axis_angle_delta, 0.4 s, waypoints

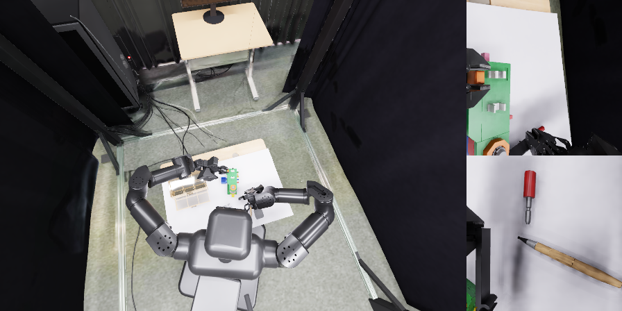R 321 -116 79, 39 5 -92, -41 90 -12, 7. L 436 49 129, 8 -84 -54, -100 -9 0, 16. Camera 66 -6 1294, 38 2 -92, 8 -100 2

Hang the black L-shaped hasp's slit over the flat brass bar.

right position: 4.8 -3.2 -0.5; rotation: 0.58 -0.56 -0.59 22.5; gripper: 0.0
left rotation: -0.67 0.05 -0.74 0.1; gripper: 0.0
